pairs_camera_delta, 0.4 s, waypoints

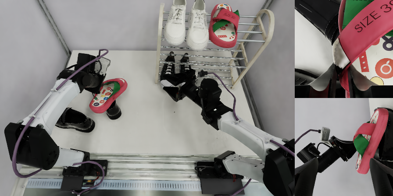R 85 -68 734, -63 -58 52, 10 60 79, 70. L -241 -47 826, 6 -6 100, 92 39 -3, 12. Camera 861, -1 -51 -86

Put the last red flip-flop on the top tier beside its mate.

R: position x=-40 y=+8 z=+10 rotation rx=+3.0 ry=-8.1 rz=-9.4 grip=-1 | L: position x=-3 y=-5 z=-38 rotation rx=+8.9 ry=+11.5 rz=+11.1 grip=-12
